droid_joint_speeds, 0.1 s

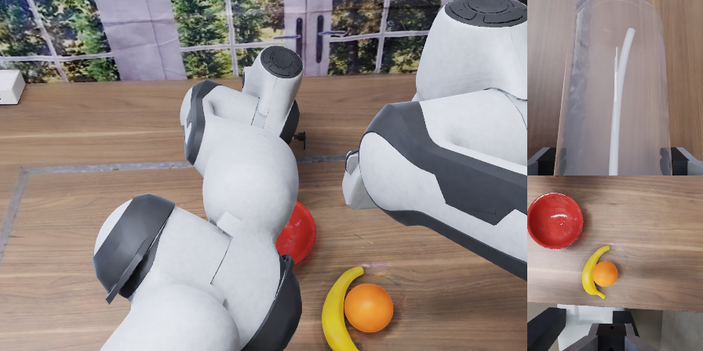R joints 4 -22 8 -145 3 121 53, 400 -163 315, -1 -2 -100, 4 -100 2, 0. L joints -34 72 30 -58 -17 139 -64, 793 35 48, 32 17 -93, 95 2 33, 66. Camera 2 52 869, 64 -3 -76, -5 -100 0

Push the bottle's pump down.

[0.00, 0.00, 0.00, 0.00, 0.00, 0.00, 0.00, 1.00, 0.09, -0.31, -0.17, -0.26, -0.14, 0.03, 0.24, 0.67]
